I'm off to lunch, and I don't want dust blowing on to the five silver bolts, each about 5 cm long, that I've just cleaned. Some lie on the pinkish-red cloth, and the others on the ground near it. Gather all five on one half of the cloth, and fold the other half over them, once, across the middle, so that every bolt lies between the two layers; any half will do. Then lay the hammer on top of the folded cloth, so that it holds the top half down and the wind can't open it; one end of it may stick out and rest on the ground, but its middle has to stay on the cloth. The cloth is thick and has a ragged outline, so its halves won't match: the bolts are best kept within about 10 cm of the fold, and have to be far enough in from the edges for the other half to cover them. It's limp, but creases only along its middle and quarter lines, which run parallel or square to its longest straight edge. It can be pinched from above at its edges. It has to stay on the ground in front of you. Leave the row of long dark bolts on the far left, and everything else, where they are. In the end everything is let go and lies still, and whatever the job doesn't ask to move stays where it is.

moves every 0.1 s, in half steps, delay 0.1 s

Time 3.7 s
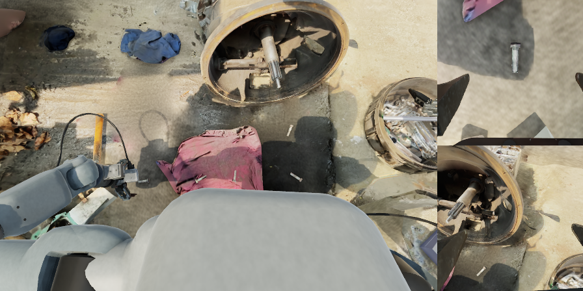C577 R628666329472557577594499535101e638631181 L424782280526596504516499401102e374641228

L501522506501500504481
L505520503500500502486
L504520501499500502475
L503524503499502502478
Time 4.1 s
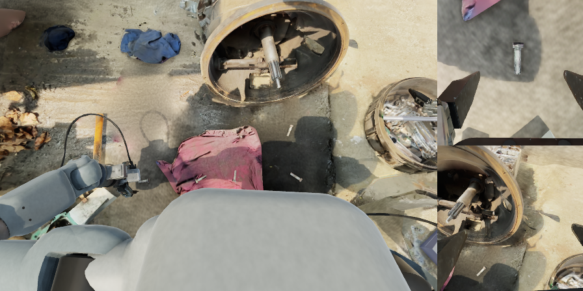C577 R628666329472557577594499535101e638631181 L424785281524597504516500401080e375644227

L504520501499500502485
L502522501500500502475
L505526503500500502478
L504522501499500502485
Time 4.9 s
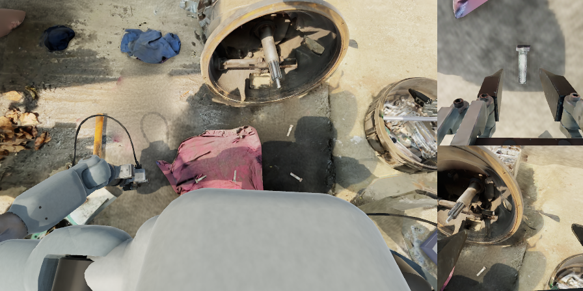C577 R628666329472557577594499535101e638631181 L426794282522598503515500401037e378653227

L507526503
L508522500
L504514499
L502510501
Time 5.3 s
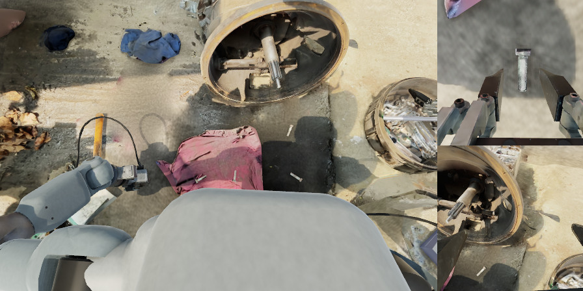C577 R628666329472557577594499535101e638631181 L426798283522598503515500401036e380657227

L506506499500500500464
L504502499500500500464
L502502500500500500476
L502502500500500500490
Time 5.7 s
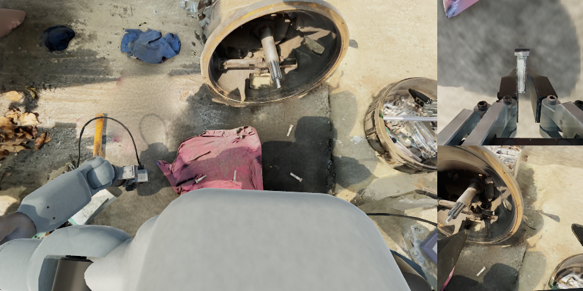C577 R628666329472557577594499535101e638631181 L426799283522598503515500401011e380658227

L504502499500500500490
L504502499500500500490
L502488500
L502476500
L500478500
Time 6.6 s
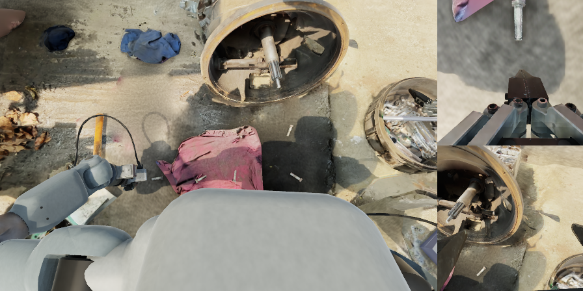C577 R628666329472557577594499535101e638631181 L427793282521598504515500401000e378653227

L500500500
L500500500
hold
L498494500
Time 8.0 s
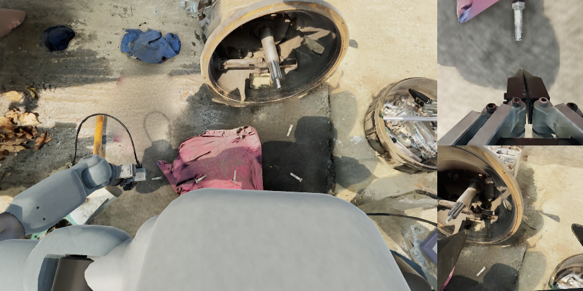C577 R628666329472557577594499535101e638631181 L428791283521598504515500401009e378652227

L526506504500502498511
L526508506500500500510
L526506504500500500507
L526506504500502498513
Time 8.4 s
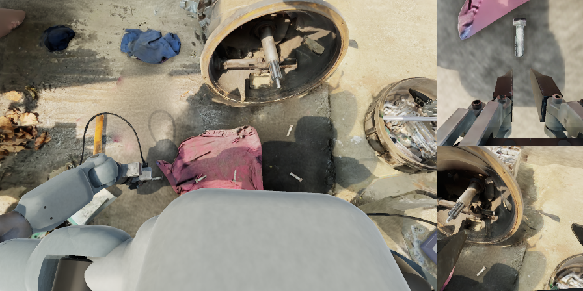C577 R628666329472557577594499535101e638631181 L432792284521598504515500401018e379655228

L528506506500502498511
L524506505500500498508
L522512505500500500508
L520520506500500500507
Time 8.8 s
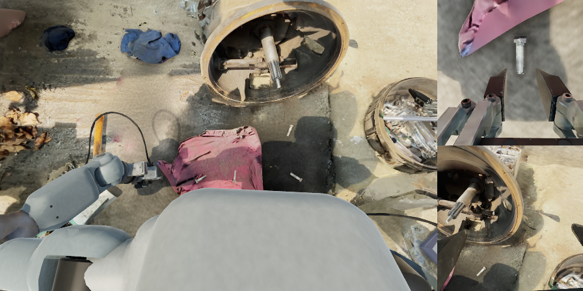C577 R628666329472557577594499535101e638631181 L437793285522597503515500401030e381658228

L519516502500502498505
L511520502
L509526504
L510524500
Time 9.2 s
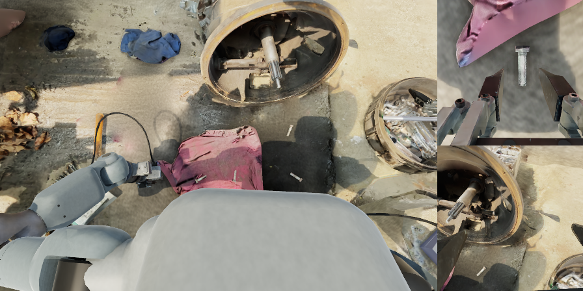C577 R628666329472557577594499535101e638631181 L439797285522597503514500401036e383662228

L504516501
L505514503
L505508503500500500464
L502504501500500500464
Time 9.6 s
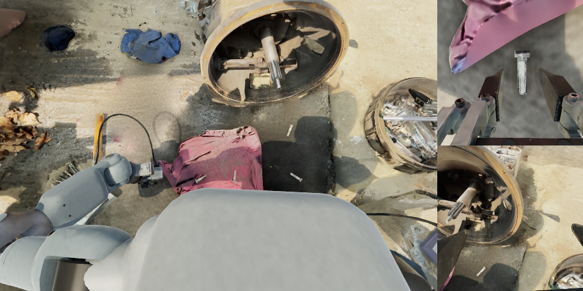C577 R628666329472557577594499535101e638631181 L440800285522597503514500401025e385665229

L502500501500500500476
L502500501500500500489
L502500501500500500489
L502500501500500500489
L502488501
L502476501
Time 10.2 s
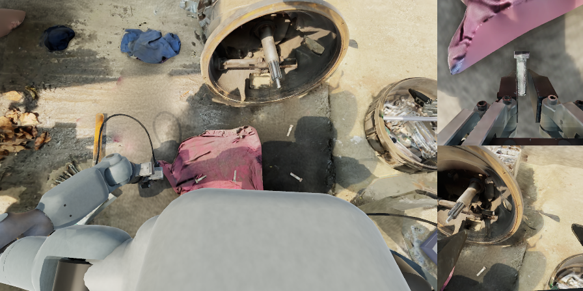C577 R628666329472557577594499535101e638631181 L440800285522597503514500401012e385665229

L500478502
L500478498
L499474494
L500470498
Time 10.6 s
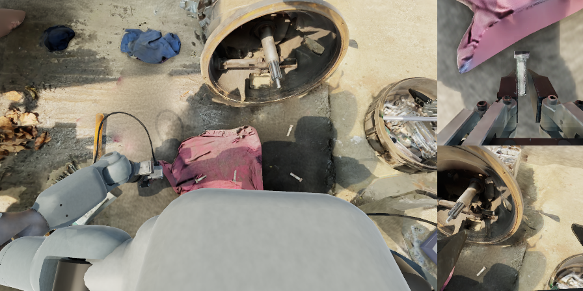C577 R628666329472557577594499535101e638631181 L441796286522597503514500401012e383662229

L501470498
L501480496
L499480496
L499474496
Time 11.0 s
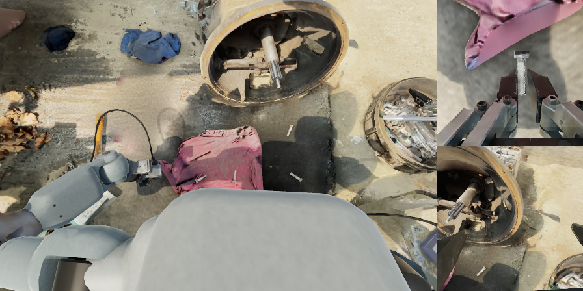C577 R628666329472557577594499535101e638631181 L441791286522597503514500401012e381659229

L500480498
L501494498
L501500494
L499500496
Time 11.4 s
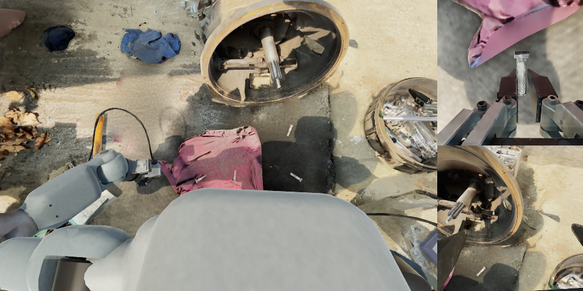C577 R628666329472557577594499535101e638631181 L441788286522597503514500401012e380657229

L499500496
L499500496
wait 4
L506500501e500502502
L527504502499498496490e506510509
L559508507499496488490e512522518
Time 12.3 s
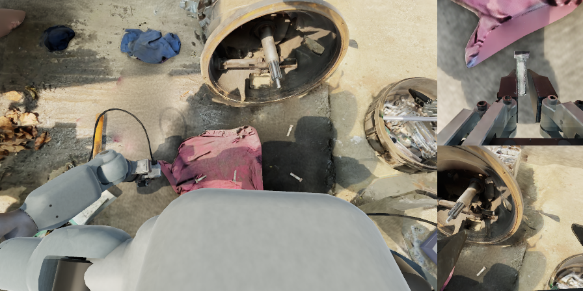C577 R628666329472557577594499535101e638631181 L441788285523597503515499401012e380658229

L590510514498494484490e519532528
L609512517498492482490e524538540
L628510521497492480490e531542552
L636506519495496481490e536542564
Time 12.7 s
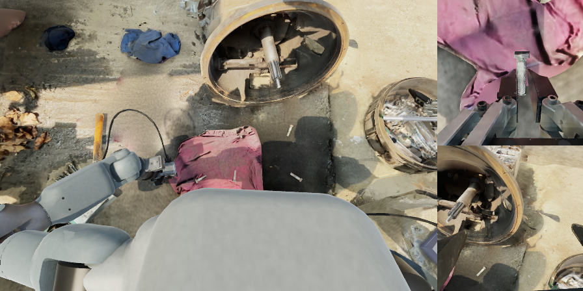C577 R628666329472557577594499535101e638631181 L464790287536593502521494402012e385664237

L643502524495498481490e541540577
L644498526496498482490e546534590
L633498524495502489490e550524599
L617498524497504495490e554512608
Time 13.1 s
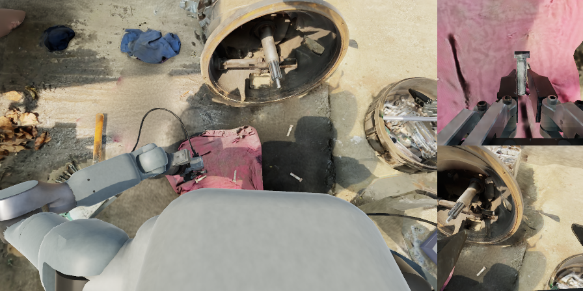C577 R628666329472557577594499535101e638631181 L493790290547588498521486403012e394670254

L597498528500506498490e558498614
L571502530501508504490e560486613
L546506538502508510490e561474611
L522508548504508516490e560462607
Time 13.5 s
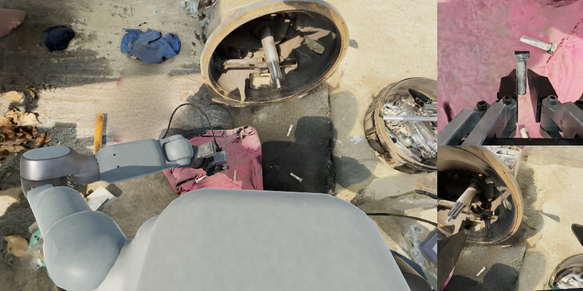C577 R628666329472557577594499535101e638631181 L509790294547588495519485403012e404670272

L497510558507508521490e559452601
L478510565511508522490e556446589
L467506568513506522490e549444577
L459502569513504522490e543446562
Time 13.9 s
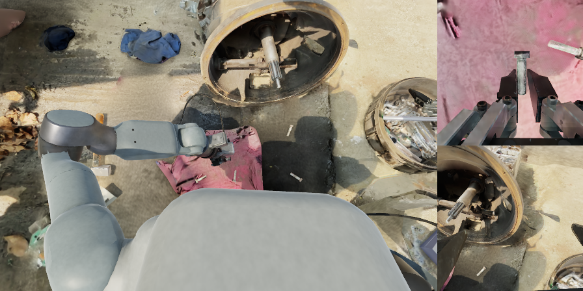C577 R628666329472557577594499535101e638631181 L509791304536593497517491402012e415661291

L460498565510504518490e536454549
L467498553510502514490e527464535
L478498538506500509490e517478521
L492500516e508490508
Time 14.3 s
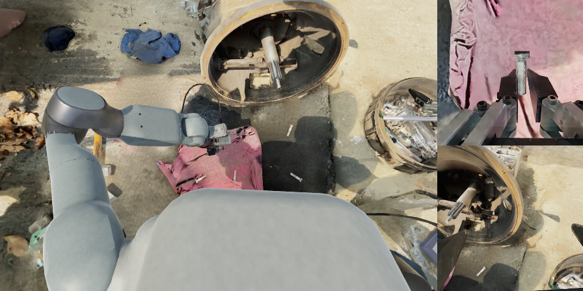C577 R628666329472557577594499535101e638631181 L501791315525597503516499401012e421653300

L498500509
hold
L503498503
L503498503
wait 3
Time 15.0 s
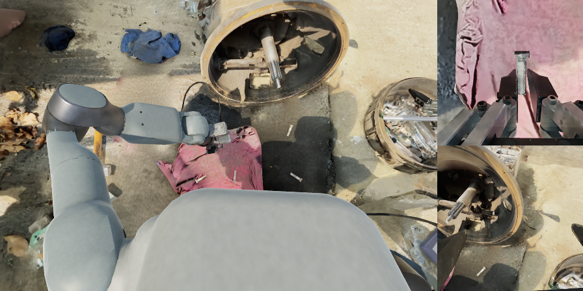C577 R628666329472557577594499535101e638631181 L501791316524597503516499401012e422652301

L500512502
L500522500
L497520497
L497520495e518500508
L500522498e523500511
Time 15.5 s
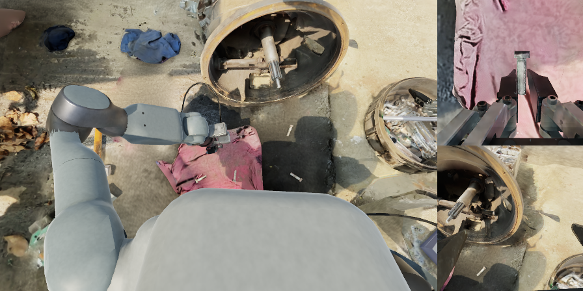C577 R628666329472557577594499535101e638631181 L501794316524597503516499401012e424653301

L499520502
L495514505
L498510499
L499506496500500500514
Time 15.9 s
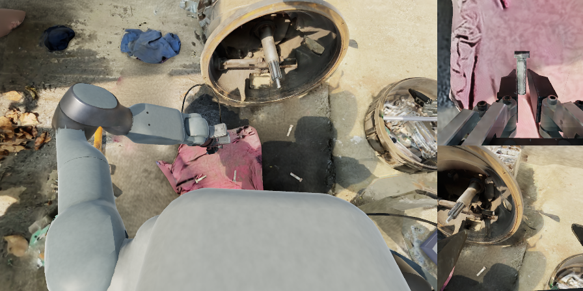C577 R628666329472557577594499535101e638631181 L501797317524597503516499401012e427654302

L501504496500500500511e507498504
L501502498500502500509e507496504
hold
hold
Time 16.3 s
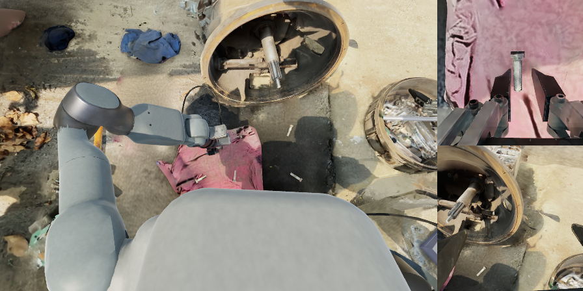C577 R628666329472557577594499535101e638631181 L501798316524597503515499401021e428654303

hold
hold
L498492499
L498482499
L500474500500500500507
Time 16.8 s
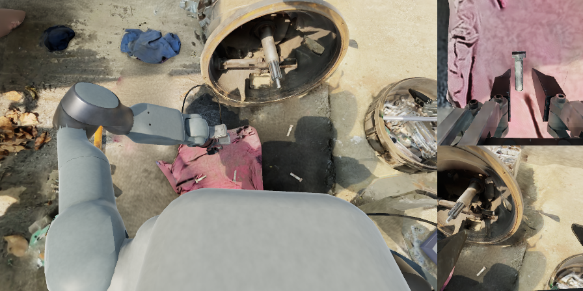C577 R628666329472557577594499535101e638631181 L501796316524597503515499401021e427652303

L502472500500500500507
L502472501502498500515e501472514
L502474500502498500511e504470516
L501484498500502500507
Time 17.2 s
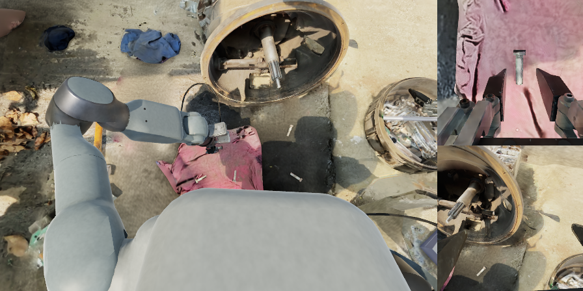C577 R628666329472557577594499535101e638631181 L501791316524597504517500401033e426649304

L503494497
hold
hold
hold
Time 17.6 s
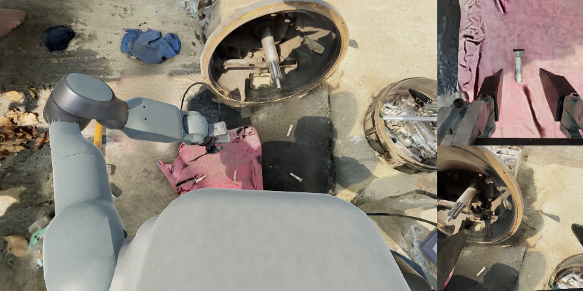C577 R628666329472557577594499535101e638631181 L501790316524597504516500401037e426647305

hold
hold
L495502479500496500500e486508491
L475506430497486497500e444524464
L449502370493474496500e396540426
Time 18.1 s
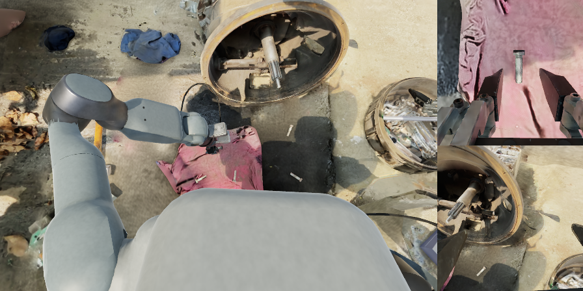C577 R628666329472557577594499535101e638631181 L500790314525597505518501402037e423648302

L431486338493466496500e370540393
L435460347497466497500e371524381
L443446380500472500500e394508391
L466454426502482500500e435498425
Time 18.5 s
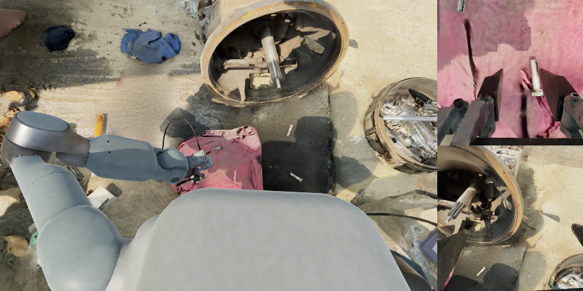C577 R628666329472557577594499535101e638631181 L483785286523597511543500410037e400653284

L492476467500492498500e474498467
L502492491
hold
hold
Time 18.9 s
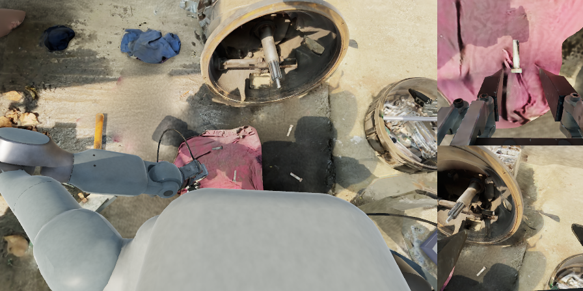C577 R628666329472557577594499535101e638631181 L482782282523597512546500411037e394653277

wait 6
L502512501
L503524503
L503520503
L503520505e519504520
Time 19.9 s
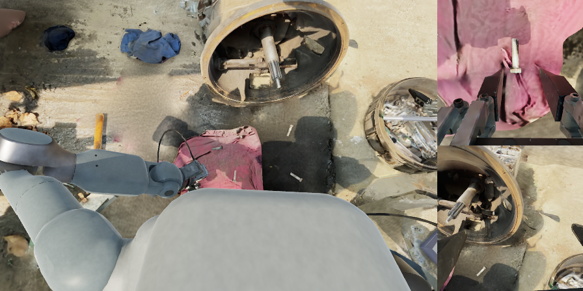C577 R628666329472557577594499535101e638631181 L482784282523597511546499411037e395654277

L505526505e524506525
L502522510504500501500
L498522511
L505526505
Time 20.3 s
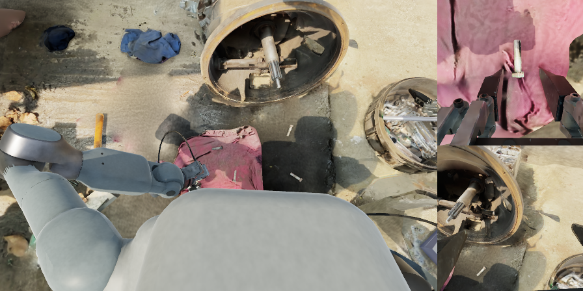C577 R628666329472557577594499535101e638631181 L483789283523597512546500411037e398656280

L503522503e519506518
L503522505e521506518
L504526509
L504522509
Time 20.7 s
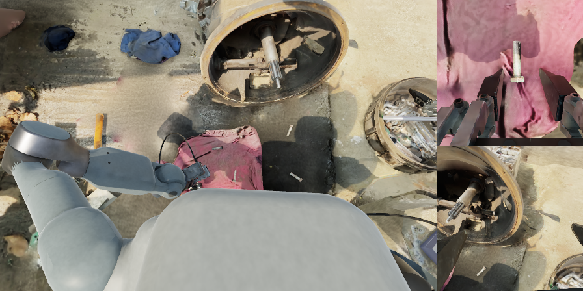C577 R628666329472557577594499535101e638631181 L483793283523597512546500411037e401658282

L505522503
L507524504
L507522504
L505516505
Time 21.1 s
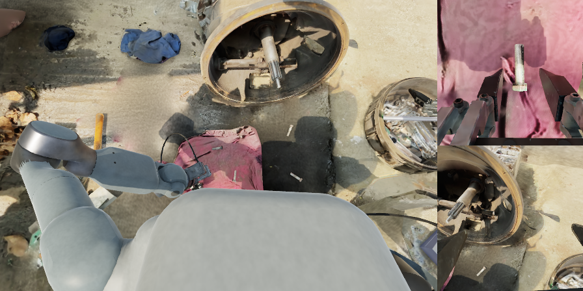C577 R628666329472557577594499535101e638631181 L484798284523597512546500411037e404660283

L505512505
L505506505500500498463
L505502503500500498463
L503500505502500500474
